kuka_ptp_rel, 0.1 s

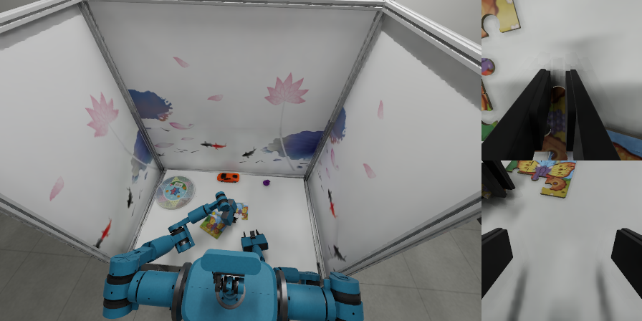R joints 115 -88 2 110 -24 -94 -109, 374 -73 59, 76 19 -63, 25 -97 1, 72. L joints -124 -101 147 -81 -33 95 39, 464 41 22, -5 -26 -96, -98 22 -1, 10. Camera -83 -29 1294, 65 4 -76, 8 -100 1

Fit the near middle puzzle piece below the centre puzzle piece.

L: PTP_REL {A1 0.00, A2 -0.01, A3 0.00, A4 -0.01, A5 -0.01, A6 0.05, A7 -0.04}
L: GRIP(8.4)
